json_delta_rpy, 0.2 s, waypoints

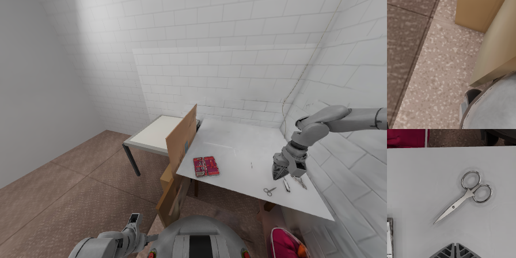R 402 -430 64, 1 0 -100, 33 94 1, 0. L 216 290 -192, 28 -3 -96, 0 -100 3, 119. Base. Camera 45 27 626, 84 0 -55, 0 -100 0

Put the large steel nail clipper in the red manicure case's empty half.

{"right": {"position": {"x": 0.5, "y": -3.0, "z": -0.6}, "rotation": {"roll": 0.0, "pitch": -0.2, "yaw": 0.1}}, "left": {"position": {"x": 0.1, "y": 0.2, "z": 0.1}}}
